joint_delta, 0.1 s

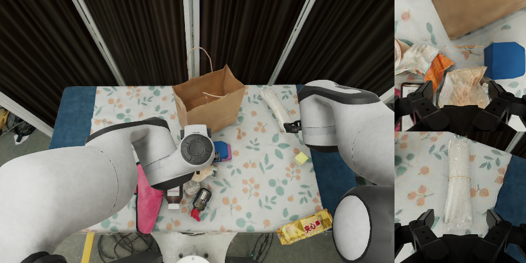R joints -14 22 4 -128 70 163 -148, 589 -359 82, 45 22 -87, 44 -90 0, 79. L joints -8 12 -20 -144 37 162 -114, 428 -1 80, 22 3 -98, 11 -99 -1, 85. Camera 192 -31 887, 39 4 -92, 5 -100 -2

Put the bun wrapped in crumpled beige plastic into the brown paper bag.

R500500500500500500500499 L486539519519535514473501
